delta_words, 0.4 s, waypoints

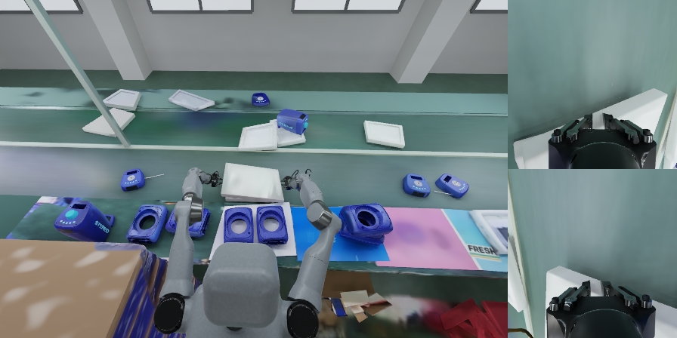R 183 1150 860, -31 76 57, 5 62 -79, 16. L -236 1155 878, 38 79 48, 3 -53 85, 16. Camera 1191, -1 76 65, 100 1 0

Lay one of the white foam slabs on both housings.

R left 4 up 33 near 5 ccw 1 close 1 L right 5 up 32 near 10 tipaway 0 close 1
